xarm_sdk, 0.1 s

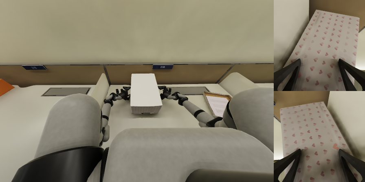R 597 -140 91, 72 66 -21, -27 -2 -96, 85. L 593 128 88, 73 -65 -22, 27 -2 96, 84. Base. Camera 63 62 642, 69 0 -72, 0 -100 0
right.set_servo_cartesian([596.6, -139.7, 90.7, -102.5, 9.1, -49.8])
right.set_gripper_position(802)
left.set_servo_cartesian([592.6, 128.0, 88.0, 102.8, 9.6, 50.4])
left.set_gripper_position(797)
base.move(0.0, 0.0, 0.0)

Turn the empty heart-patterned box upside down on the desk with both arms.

right.set_servo_cartesian([593.0, -129.1, 86.4, -102.3, 9.1, -48.8])
right.set_gripper_position(806)
left.set_servo_cartesian([592.3, 120.2, 87.3, 101.8, 9.4, 49.9])
